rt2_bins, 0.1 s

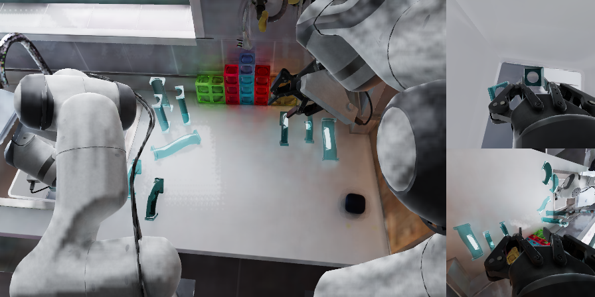R 470 -53 401, 0 57 -82, 18 81 56, 58. L 395 677 17, -7 49 -87, 99 14 0, 48. Camera -106 -12 1117, 53 11 -84, 10 -99 -6

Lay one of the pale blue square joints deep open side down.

0 124 137 125 136 134 124 60 128 126 136 128 128 128 230
